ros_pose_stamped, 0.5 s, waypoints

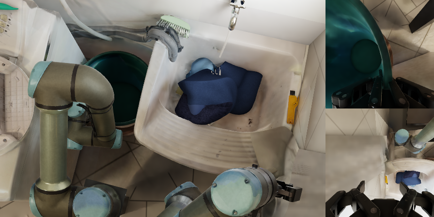R 174 -234 875, 18 -37 -91, 6 93 -36, 88. L 356 378 -53, 11 -6 -99, -92 37 -12, 5. Camera 78 -9 1895, 19 5 -98, 25 -97 0
right_pose: {position: {x: 0.1737, y: -0.2335, z: 0.8754}, orientation: {x: 0.014, y: 0.978, z: -0.187, w: 0.097}}
right_gripper: {position: 0.0876}
left_pose: {position: {x: 0.3563, y: 0.3781, z: -0.0532}, orientation: {x: -0.560, y: 0.826, z: -0.055, w: 0.029}}
left_gripper: {position: 0.0055}

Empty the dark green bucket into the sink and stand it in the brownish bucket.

right_pose: {position: {x: 0.1737, y: -0.2336, z: 0.8753}, orientation: {x: 0.015, y: 0.978, z: -0.187, w: 0.096}}
left_pose: {position: {x: 0.3599, y: 0.3841, z: -0.0677}, orientation: {x: -0.547, y: 0.835, z: -0.058, w: 0.021}}
left_gripper: {position: 0.0000}
